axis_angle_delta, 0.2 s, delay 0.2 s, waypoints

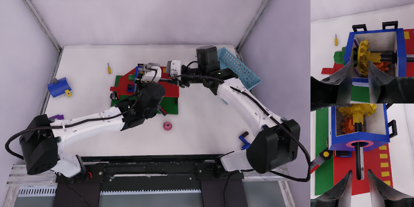R 350 -89 226, 31 82 -48, 90 -9 43, 24. L 333 29 246, 98 9 -15, 6 -97 -23, 20. Camera -89 -10 837, 47 -2 -88, -2 -100 1

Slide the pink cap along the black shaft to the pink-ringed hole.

right position: 0.0 0.2 0.0; rotation: 0.36 -0.47 0.81 0.7; gripper: 2.5
left position: 0.0 0.0 -0.1; gripper: 1.9
